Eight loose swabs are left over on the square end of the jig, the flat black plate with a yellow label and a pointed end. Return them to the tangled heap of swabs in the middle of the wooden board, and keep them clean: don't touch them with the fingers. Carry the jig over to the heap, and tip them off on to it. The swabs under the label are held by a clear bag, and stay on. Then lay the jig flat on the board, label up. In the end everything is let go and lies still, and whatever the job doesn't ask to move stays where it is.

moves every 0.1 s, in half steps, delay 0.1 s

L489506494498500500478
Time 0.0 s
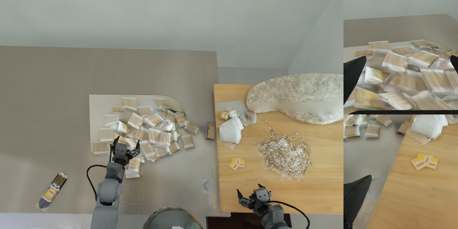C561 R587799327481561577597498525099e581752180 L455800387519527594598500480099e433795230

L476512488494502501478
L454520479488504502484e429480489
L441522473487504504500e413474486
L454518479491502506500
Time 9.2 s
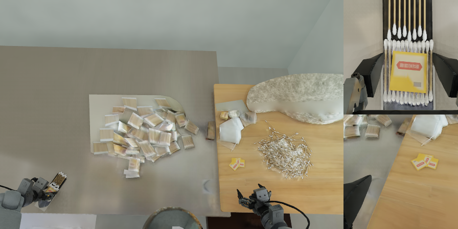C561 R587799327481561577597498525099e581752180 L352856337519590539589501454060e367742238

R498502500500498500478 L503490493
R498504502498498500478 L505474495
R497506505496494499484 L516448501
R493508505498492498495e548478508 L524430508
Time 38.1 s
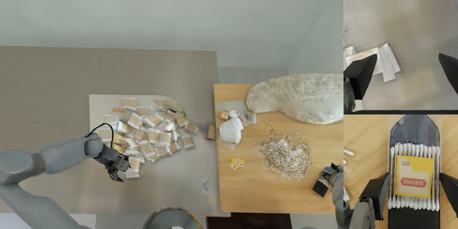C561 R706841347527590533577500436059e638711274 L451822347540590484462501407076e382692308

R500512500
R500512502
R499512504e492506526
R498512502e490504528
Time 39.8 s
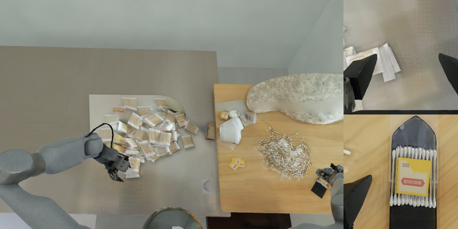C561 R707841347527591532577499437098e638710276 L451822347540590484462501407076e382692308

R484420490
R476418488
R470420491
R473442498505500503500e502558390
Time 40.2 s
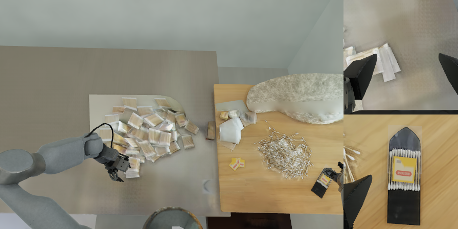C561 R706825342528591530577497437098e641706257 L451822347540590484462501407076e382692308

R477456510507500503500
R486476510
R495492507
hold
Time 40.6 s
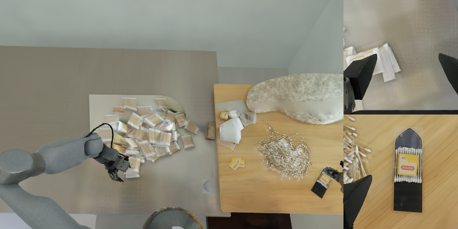C561 R702818342527591532577499436098e641715243 L451822347540590484462501407076e382692308

hold
hold
hold
hold
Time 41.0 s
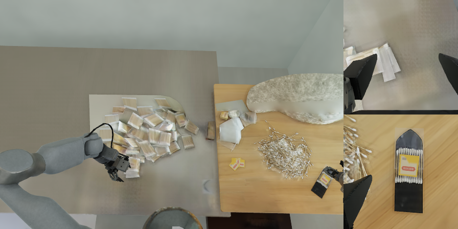C561 R702818342527591533577500437098e641715243 L451822347540590484462501407076e382692308

hold
hold
hold
hold
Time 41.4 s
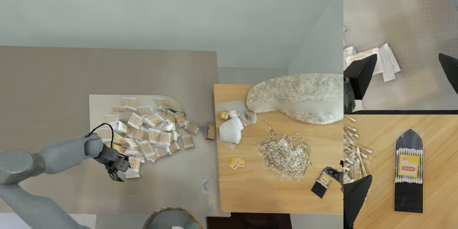C561 R702818342527591532577500437098e641715243 L451822347540590484462501407076e382692308

hold
hold
hold
hold
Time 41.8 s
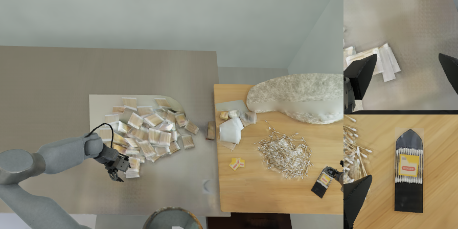C561 R702818342527591532577500437098e641715243 L451822347540590484462501407076e382692308

done
